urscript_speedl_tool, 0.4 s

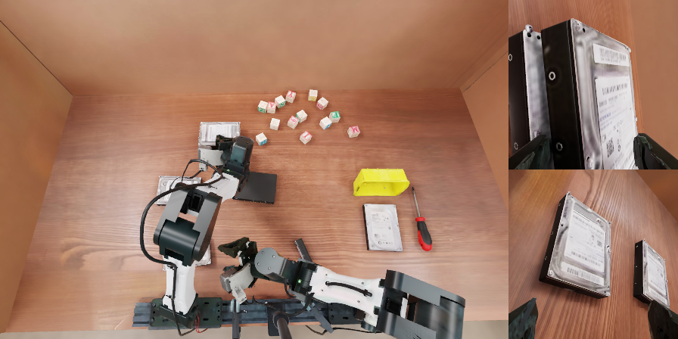R -80 778 59, -87 45 20, -16 -65 75, 71. L -120 824 437, -42 48 77, 11 -81 57, 50. Camera 881, 0 92 38, 100 0 0

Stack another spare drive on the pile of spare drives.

speedl(in_tool([0.024, 0.002, 0.033, -0.21, 0.04, -0.23]), a=5) # right
rq_move(59) # right
speedl(in_tool([0.072, -0.009, -0.095, 0.10, -0.17, -0.09]), a=5) # left
rq_move(99) # left
